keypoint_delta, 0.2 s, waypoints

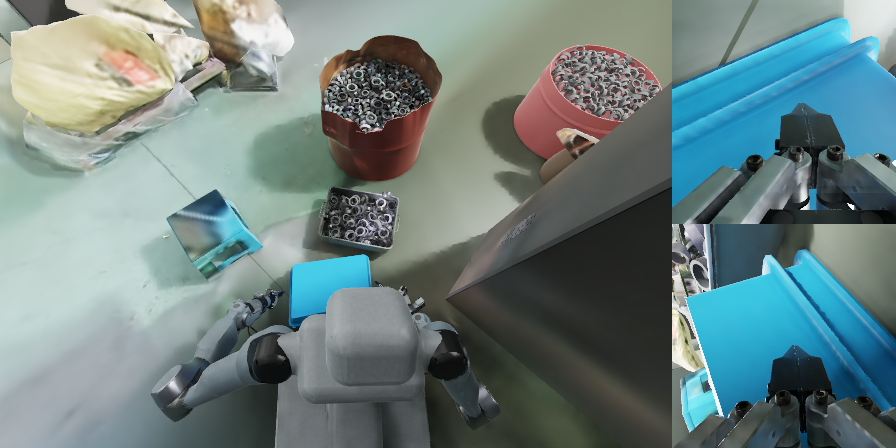R 191 1448 314, -53 47 70, 23 88 -41, 0. L -258 1445 272, 45 76 47, 3 -54 84, 0. Camera 1550, 0 92 40, 100 0 0

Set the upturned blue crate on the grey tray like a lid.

R489500499500500501500500501 L508503500511496495511496495
